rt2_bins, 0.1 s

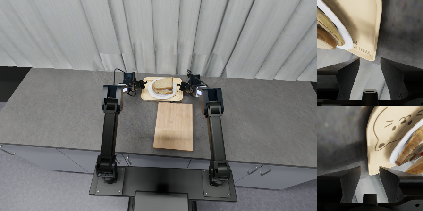R 633 -135 36, 65 32 -69, 1 90 43, 33. L 643 167 46, 67 -34 -66, 2 90 -44, 36. Camera -190 -1 996, 57 3 -82, 3 -100 -2

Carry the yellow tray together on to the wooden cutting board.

0 128 128 128 128 128 128 155 129 128 128 128 128 128 146
